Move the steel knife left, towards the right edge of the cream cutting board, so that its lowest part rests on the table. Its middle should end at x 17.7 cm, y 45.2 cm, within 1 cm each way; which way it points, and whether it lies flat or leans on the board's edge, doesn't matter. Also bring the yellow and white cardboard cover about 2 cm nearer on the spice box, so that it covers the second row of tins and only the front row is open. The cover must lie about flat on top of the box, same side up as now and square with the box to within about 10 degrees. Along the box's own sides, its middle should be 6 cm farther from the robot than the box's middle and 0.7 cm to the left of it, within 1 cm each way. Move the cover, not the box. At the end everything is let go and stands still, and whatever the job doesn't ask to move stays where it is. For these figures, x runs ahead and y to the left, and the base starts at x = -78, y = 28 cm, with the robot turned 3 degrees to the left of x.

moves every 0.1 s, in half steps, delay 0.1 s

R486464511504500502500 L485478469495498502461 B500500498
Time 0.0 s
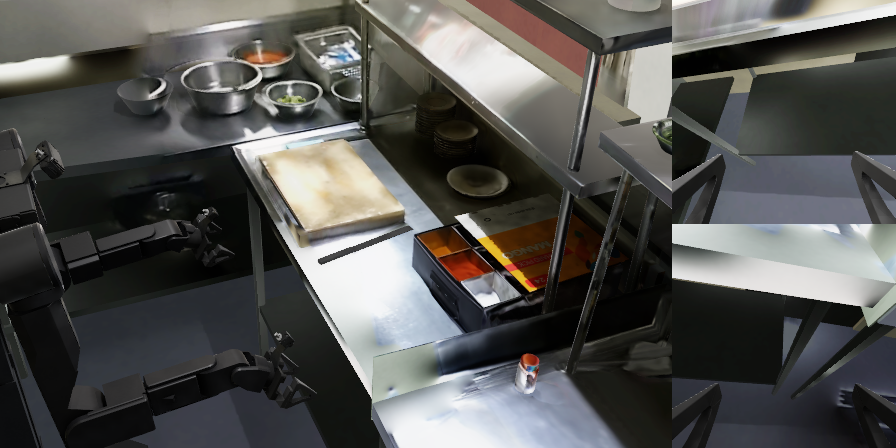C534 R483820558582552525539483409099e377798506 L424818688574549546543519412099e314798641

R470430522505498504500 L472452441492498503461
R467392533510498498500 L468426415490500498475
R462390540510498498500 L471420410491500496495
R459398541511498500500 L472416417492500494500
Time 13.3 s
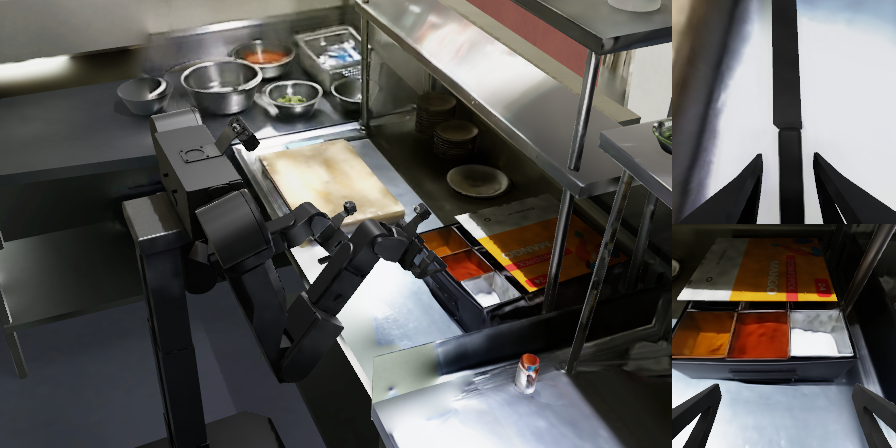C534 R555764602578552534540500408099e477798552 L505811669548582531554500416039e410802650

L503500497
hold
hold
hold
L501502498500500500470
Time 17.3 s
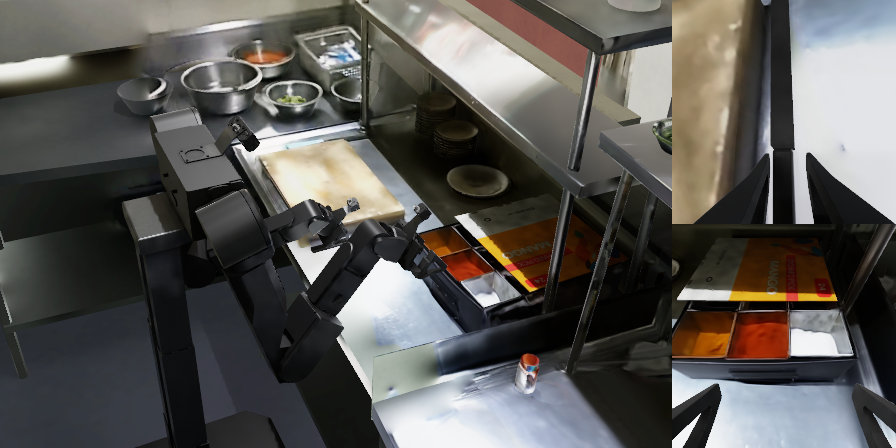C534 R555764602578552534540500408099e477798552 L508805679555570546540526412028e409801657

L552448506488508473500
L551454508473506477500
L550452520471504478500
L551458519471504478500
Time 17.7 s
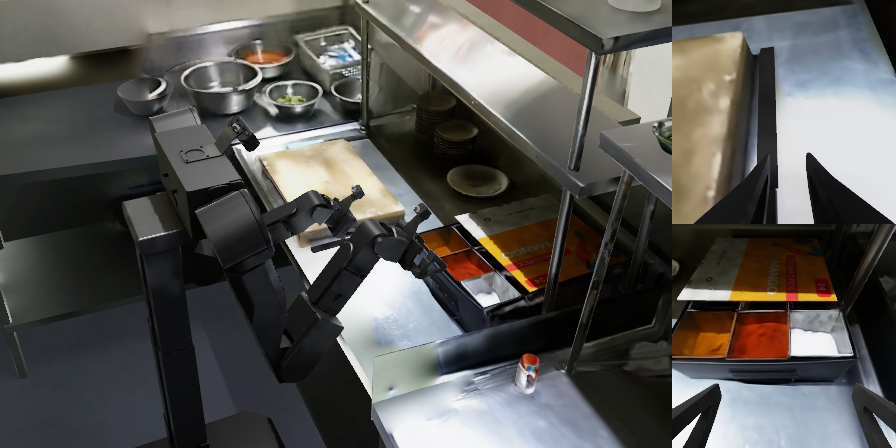C534 R555764602578552534540500408099e477798552 L518797679569566531538504408028e414801659

L552462517470504480500
L553470513467506481500
L554474516469504481500
L552476517468504483500
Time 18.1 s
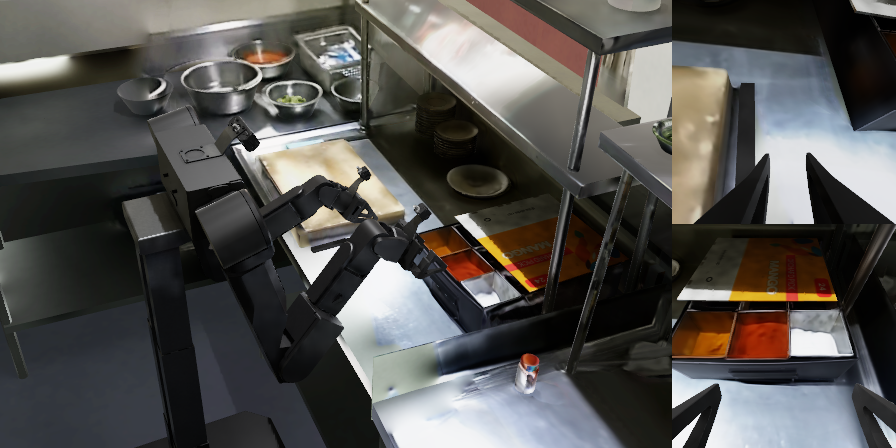C534 R555764602578552534540500408099e477798552 L527789681580559514533477408028e422799661

L553476513466506482500e542488523
L554476516466504482500e540486527
L553482518469504486500
L553488518466504487500
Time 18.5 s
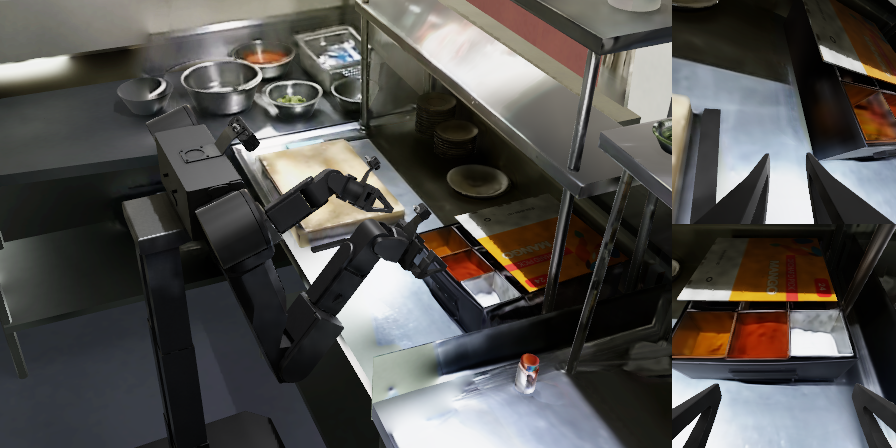C534 R555764602578552534540500408099e477798552 L538783681588548496523451416028e430797663

L554496511464504492500
L556502501462506496500
L559506496460506495500e547482513
L557510500460506497500e543480517
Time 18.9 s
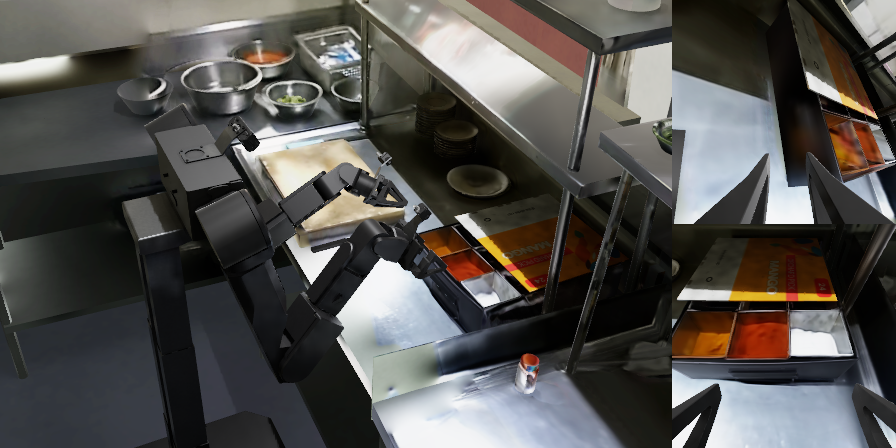C534 R555764602578552534540500408099e477798552 L548781681591538481515428432028e438794664

L555518501462506501500
L557514504461506498500
L560510494460506497500
L560512494460506497500
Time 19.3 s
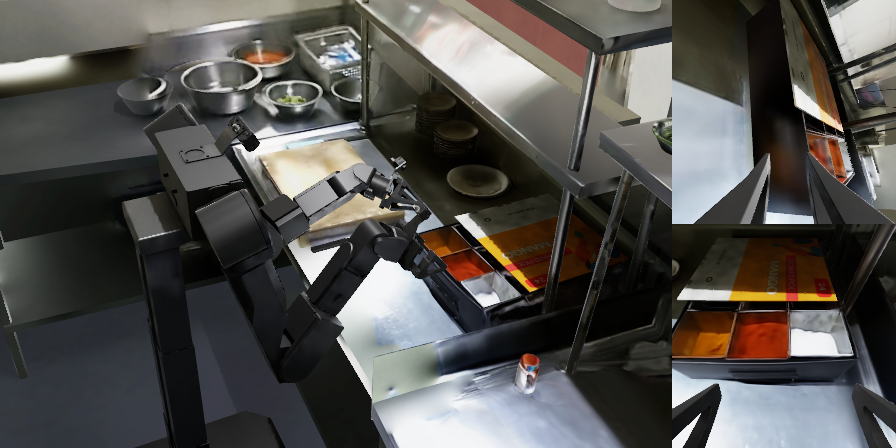C534 R555764602578552534540500408099e477798552 L559782681590529468511412453028e447791665

L560512494460506497500e543470522
L559516496461506500500e542468528
L553520493464510501500
L552516497461508500500
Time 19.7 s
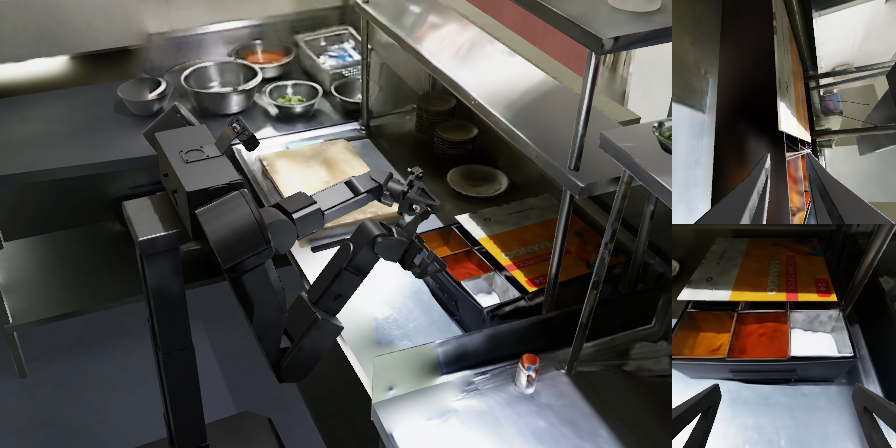C534 R555764602578552534540500408099e477798552 L570782678589513457504402479028e455785667

L550518496475504502500
L545516488489502504500
L540510479495502502500
L524506485e516480518
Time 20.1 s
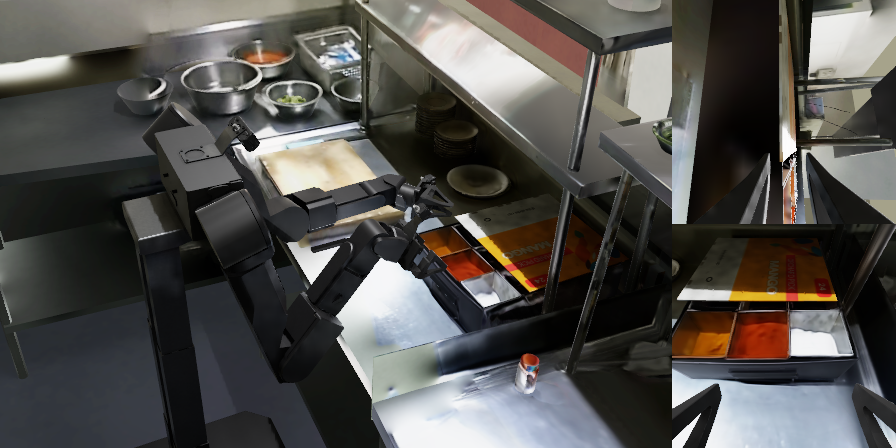C534 R555764602578552534540500408099e477798552 L578784678589508456504401490028e462780669

L520506489e512482521
L516510490503504503500
L516508503
L514502502
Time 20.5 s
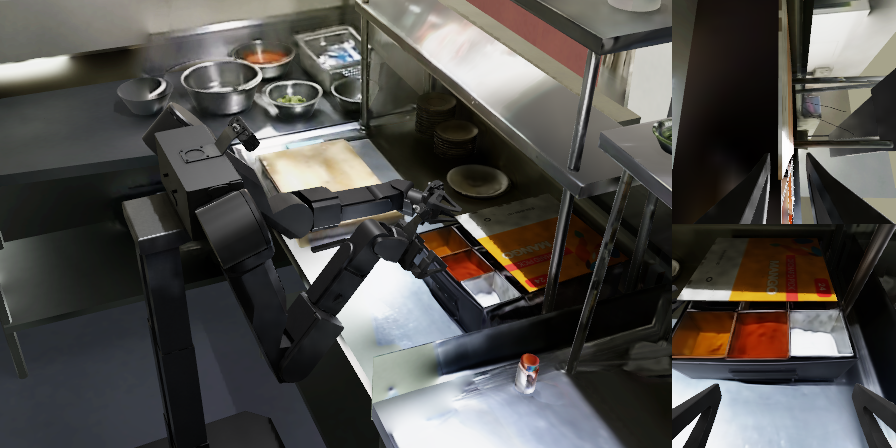C534 R555764602578552534540500408099e477798552 L582785674589507455504400493028e465777670

L515502500
L514504498
L515504496
L510504498
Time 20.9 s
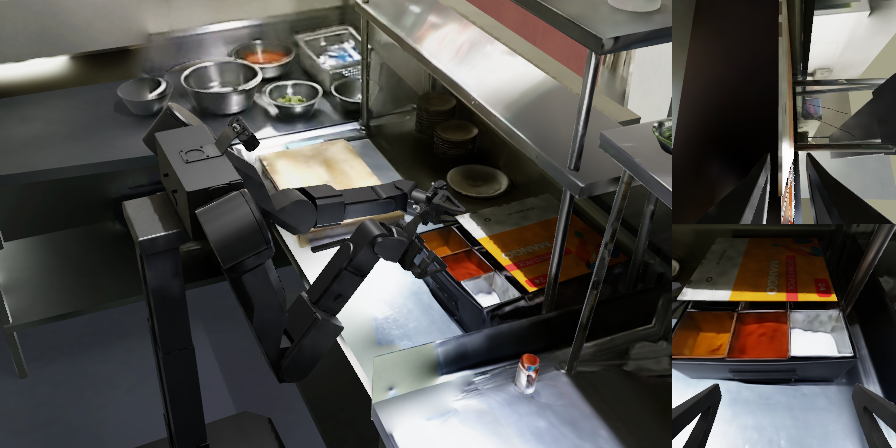C534 R555764602578552534540500408099e477798552 L584785674589507455504400492028e467775671

L504502502e503490519
L501502503e498494519
L500504504505502502500
L498504510
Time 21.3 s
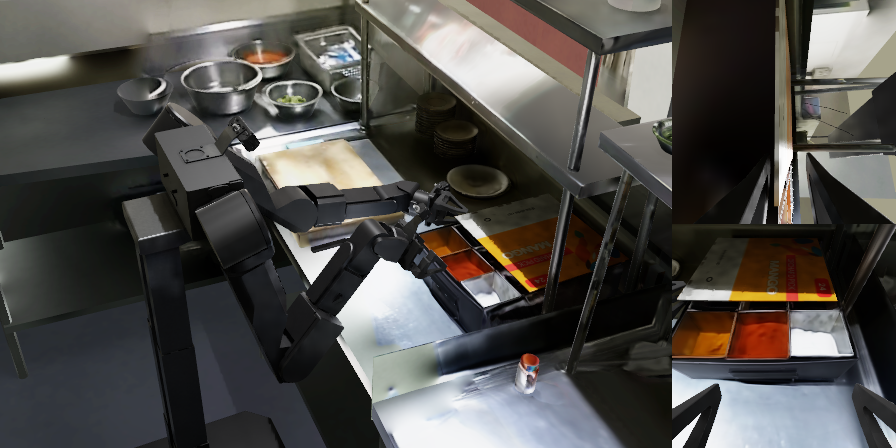C534 R555764602578552534540500408099e477798552 L585784672589506454504400493028e468774672

L498502510
L500500509
L501500507
hold
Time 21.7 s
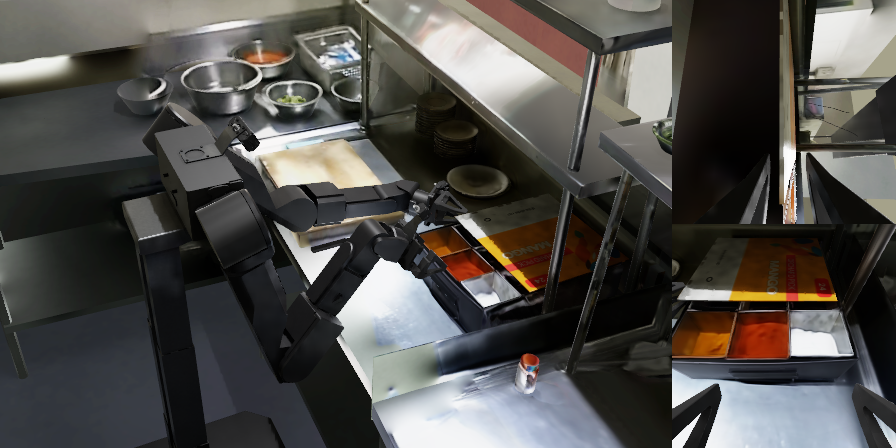C534 R555764602578552534540500408099e477798552 L585785673589508454505401491028e467774673

hold
hold
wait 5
L500498500500500500473
L500498500500500500473
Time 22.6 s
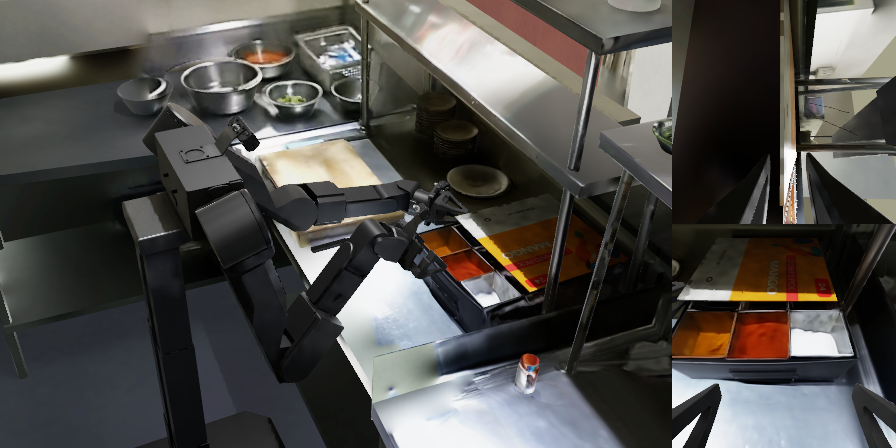C534 R555764602578552534540500408099e477798552 L585785673589508454505401491008e468773673

L500496500501500498486
hold
L498492499498500504500
L498484499497500507500
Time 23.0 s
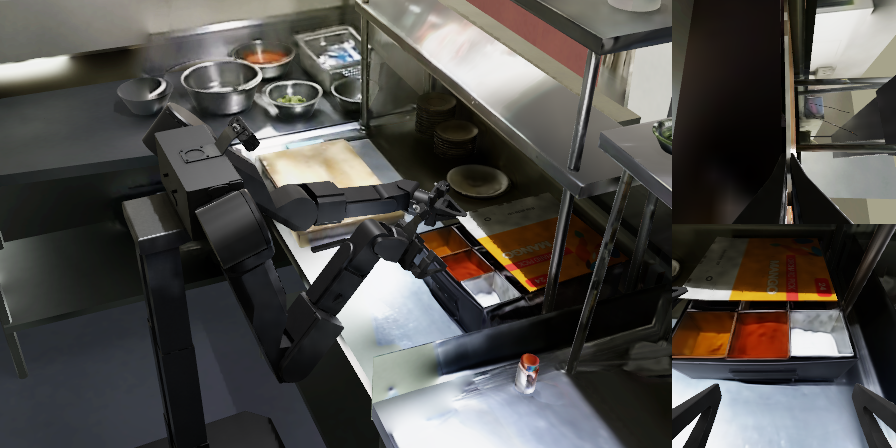C534 R555764602578552534540500408099e477798552 L585784674588510454507401492002e467774673

L491482491e486512502
L484488482e478520499
L483502484
L485504489
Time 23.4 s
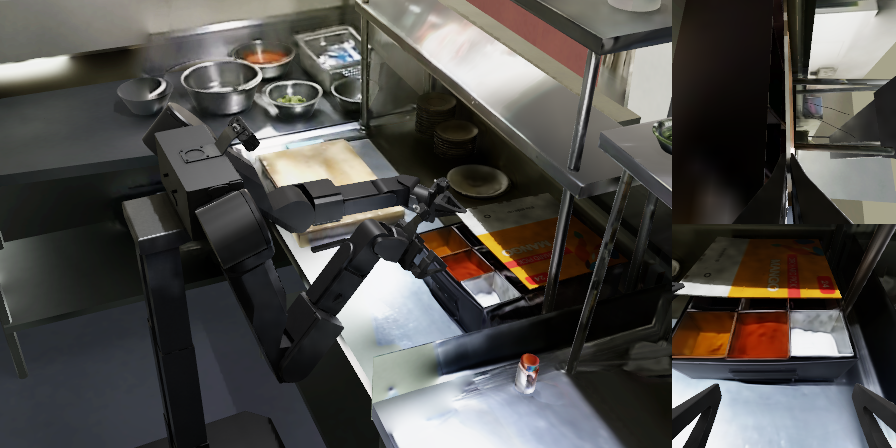C534 R555764602578552534540500408099e477798552 L583783672588510454508401493002e466775673

L487500490
L484502486
L489504486
L494506489502500495499
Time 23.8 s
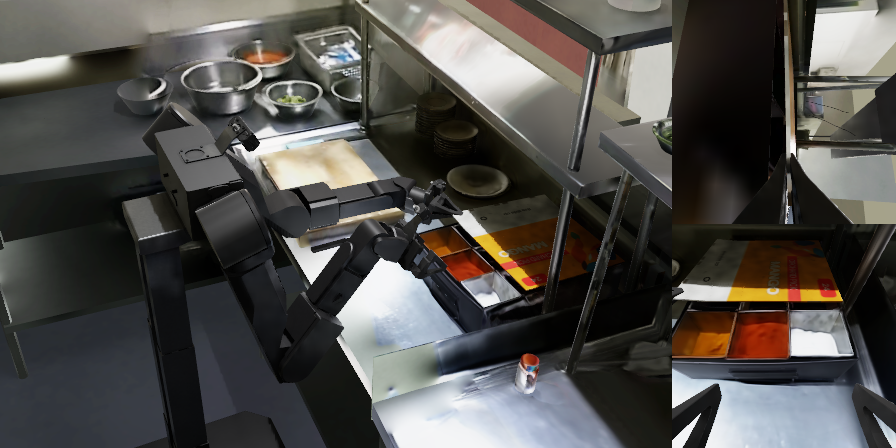C534 R555764602578552534540500408099e477798552 L581783671588510454508401493002e463777673

L496512489503500493499e492504507
L494522489e491504509
L493526492
L495522496
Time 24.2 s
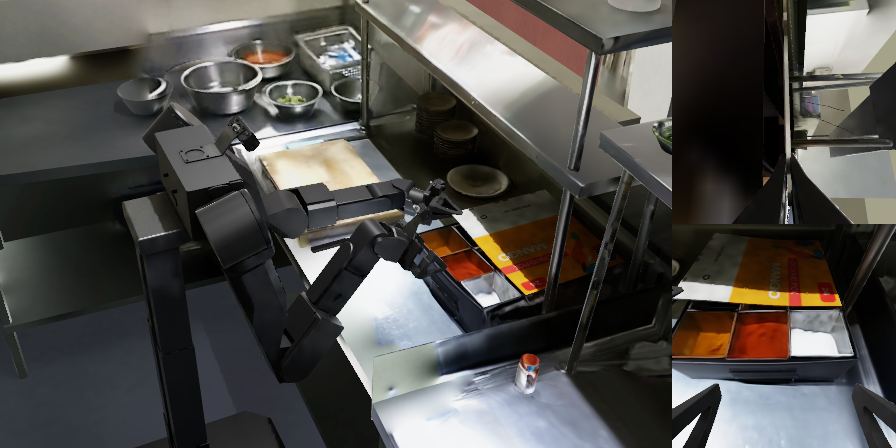C534 R555764602578552534540500408099e477798552 L581782670589507455504400492002e462778674

L496514494
L498514495
L498512495
L498512495
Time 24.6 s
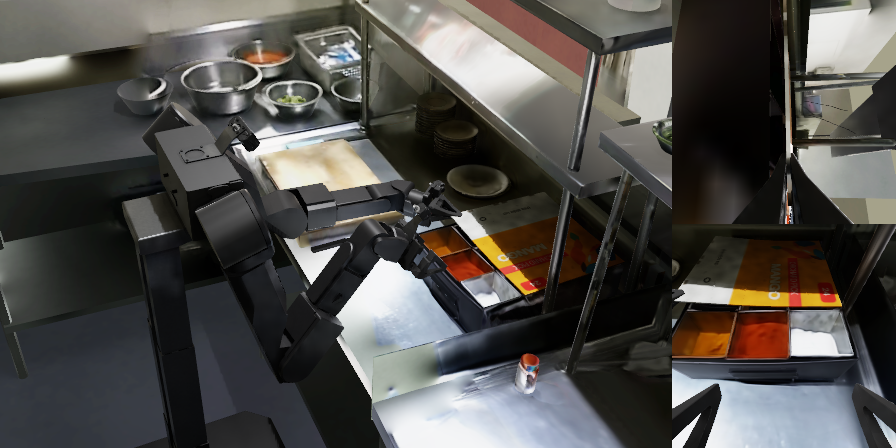C534 R555764602578552534540500408099e477798552 L581783670589507455504400492002e462778674

L498510495
L498508495
L498506495
hold
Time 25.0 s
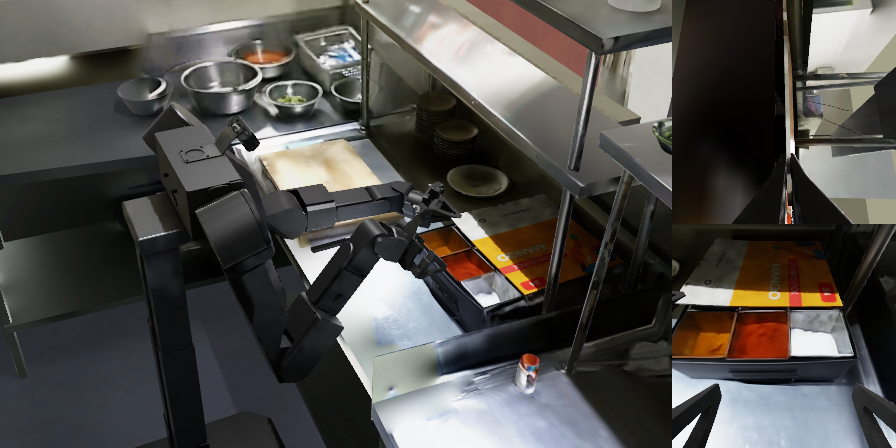C534 R555764602578552534540500408099e477798552 L581784670589508455505400492002e462778674

hold
hold
hold
L502500496500500500523
L503500493500500500523
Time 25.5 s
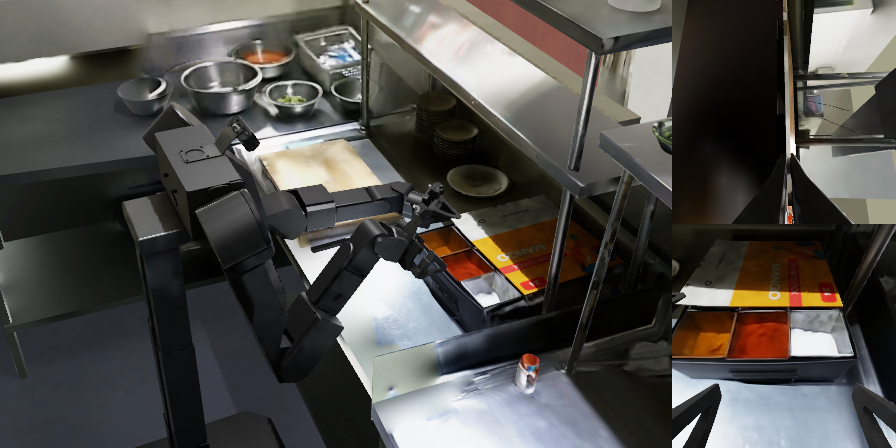C534 R555764602578552534540500408099e477798552 L580784670589508455505400491007e462778674

L499500497500500500517
L492510503
L469502519
L454496530
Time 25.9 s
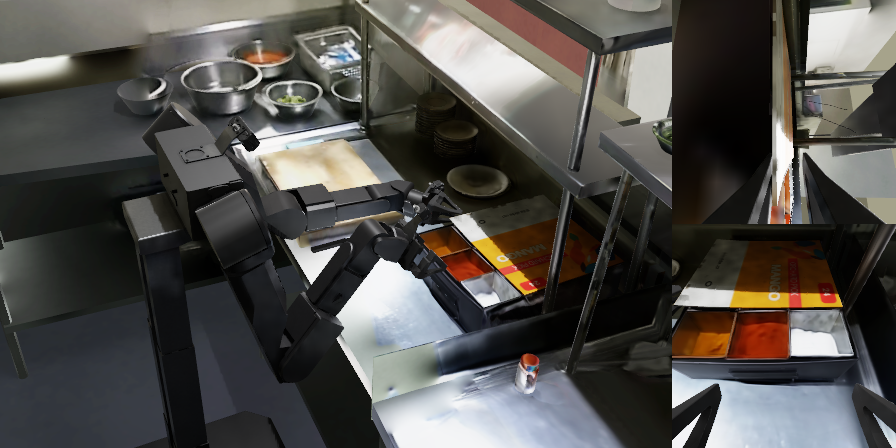C534 R555764602578552534540500408099e477798552 L580783669589508454505400491023e460779674

L458500529e460520521
L471454550e474502534
L476406557
L489398543504500486500
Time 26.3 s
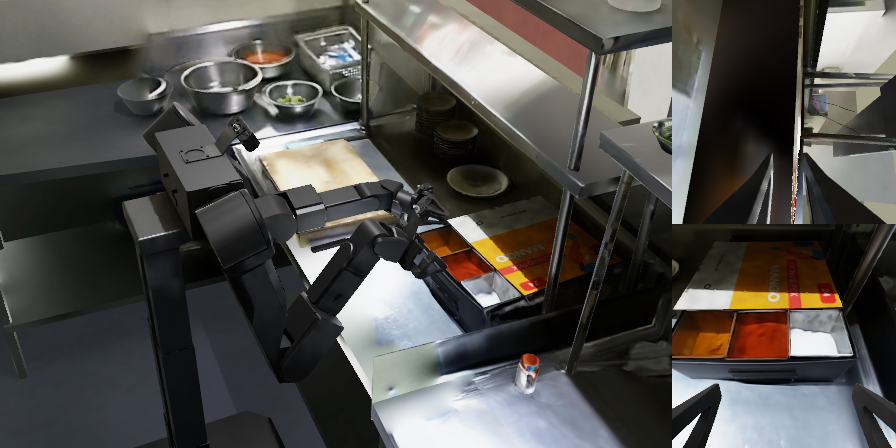C534 R555764602578552534540500408099e477798551 L572783675587513453511401493023e455781677

L501430527504498486500
L503472508
L500484504
L500484504
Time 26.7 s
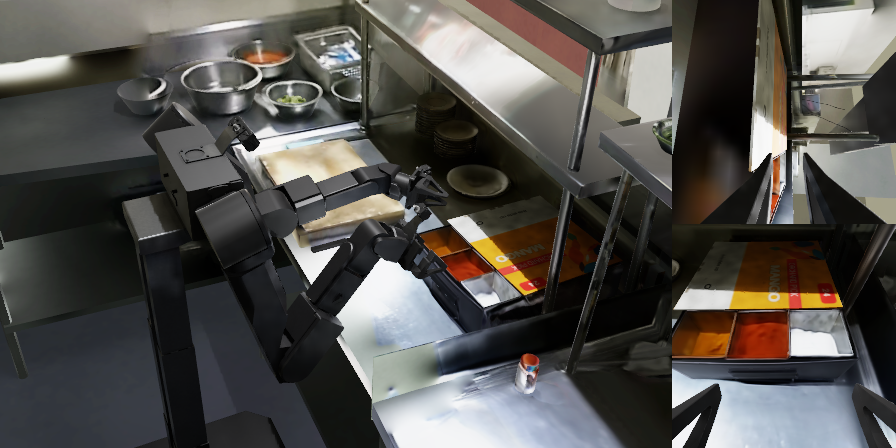C534 R555764602578552534540500408099e477798552 L572776678588510454506401491023e455780680

L500484504
L500486504
L501488503
L501494503
hold
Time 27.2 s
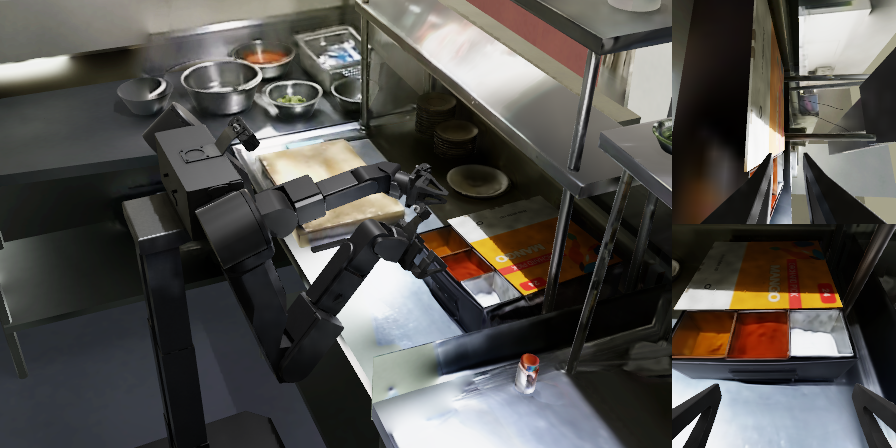C534 R555764602578552534540500408099e477798552 L572774679589509454505401491023e455780680

hold
hold
hold
hold
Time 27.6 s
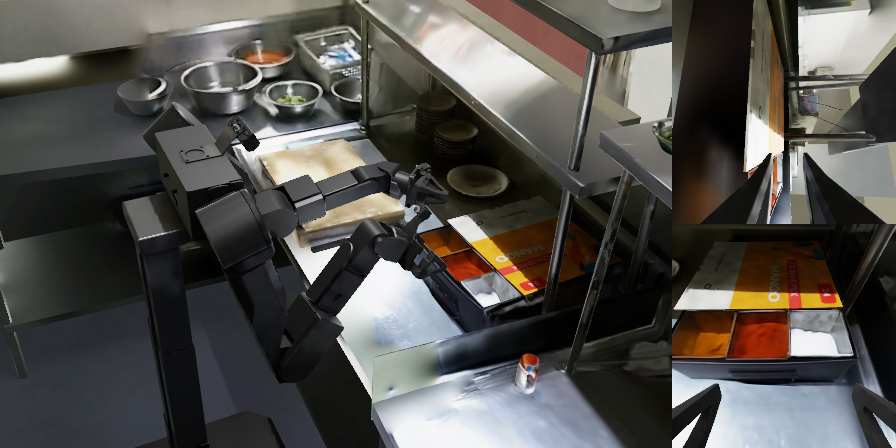C534 R555764602578552534540500408099e477798552 L572774679589509454505400492023e455780680

hold
hold
hold
hold
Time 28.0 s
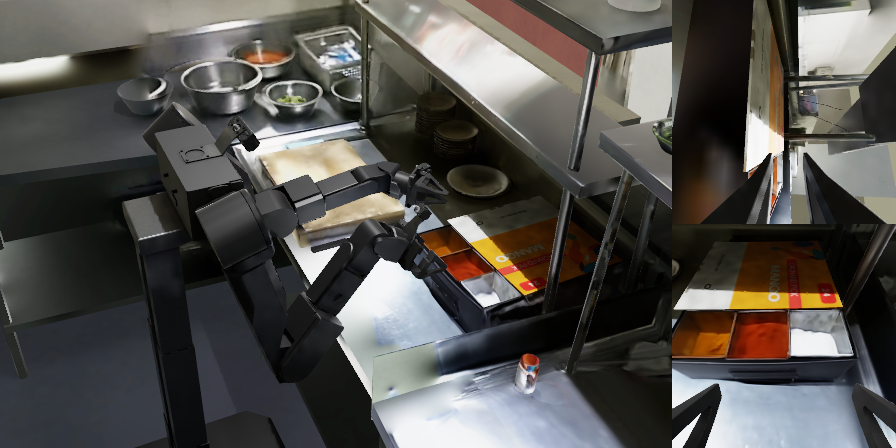C534 R555764602578552534540500408099e477798552 L572774679589509454505400492023e455780680

hold
hold
hold
hold
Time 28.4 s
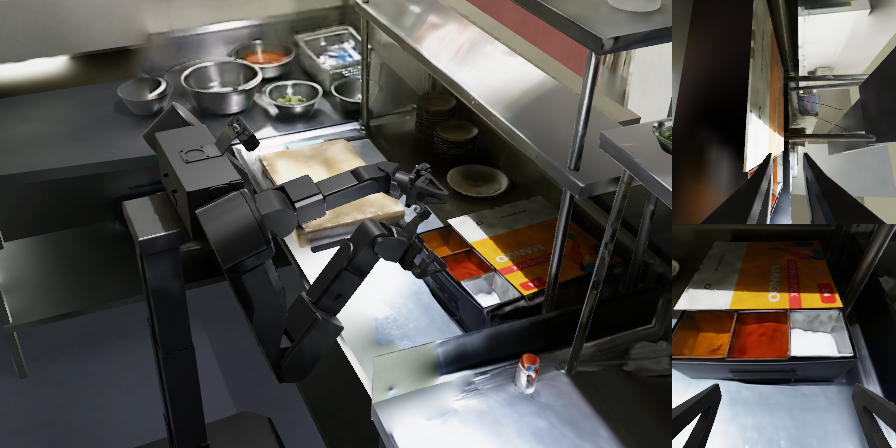C534 R555764602578552534540500408099e477798552 L572774679589509454505400492023e455780680

done
